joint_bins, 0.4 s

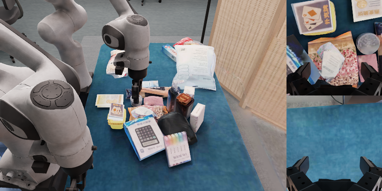R joints -21 -45 -12 -175 -11 129 112, 234 -386 191, 0 0 -100, -2 100 0, 85. L joints -22 -8 -11 -155 -5 148 110, 342 30 140, 0 -3 -100, 6 100 -3, 85. Camera 406 -653 770, -4 73 -68, 100 6 0

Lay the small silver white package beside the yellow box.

128 128 128 128 128 128 128 255 127 136 130 128 131 136 126 254
